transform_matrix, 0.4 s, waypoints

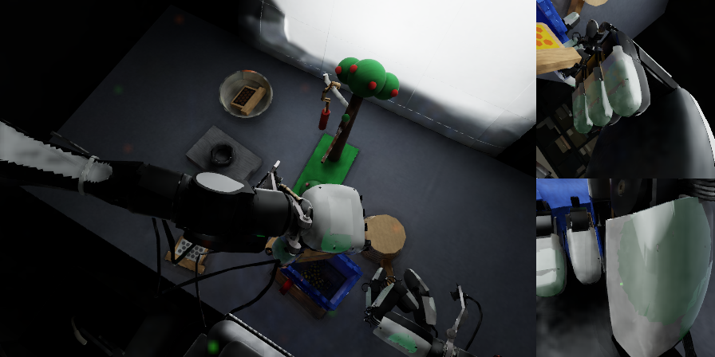R 374 -156 49, 67 31 -68, 43 -90 1, 32, tips 34 100 73, 35 44 78, 22 75 8, 38 73 -4, 53 71 -16. L 312 -2 171, -36 -28 -89, 63 -78 -1, 83, tips 22 -126 81, 23 -19 85, 19 -74 16, 36 -73 4, 52 -73 -8. Camera 186 16 740, 32 19 -93, 51 -86 0
right matrix: 0.609 0.432 0.666 0.374 0.297 -0.902 0.313 -0.156 0.736 0.007 -0.677 0.049; gripper: 0.032; thumb: 0.034 0.100 0.073; index: 0.035 0.044 0.078; middle: 0.022 0.075 0.008; ring: 0.038 0.073 -0.004; little: 0.053 0.071 -0.016
left matrix: 0.690 0.630 -0.357 0.312 0.564 -0.777 -0.281 -0.002 -0.455 -0.008 -0.891 0.171; gripper: 0.083; thumb: 0.022 -0.126 0.081; index: 0.023 -0.019 0.085; middle: 0.019 -0.074 0.016; ring: 0.036 -0.073 0.004; little: 0.052 -0.073 -0.008

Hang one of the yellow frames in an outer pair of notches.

right matrix: 0.611 0.437 0.660 0.372 0.300 -0.900 0.317 -0.154 0.732 0.005 -0.681 0.048; gripper: 0.038; index: 0.035 0.045 0.078
left matrix: 0.697 0.629 -0.344 0.311 0.569 -0.777 -0.269 -0.004 -0.436 -0.008 -0.900 0.161; gripper: 0.066
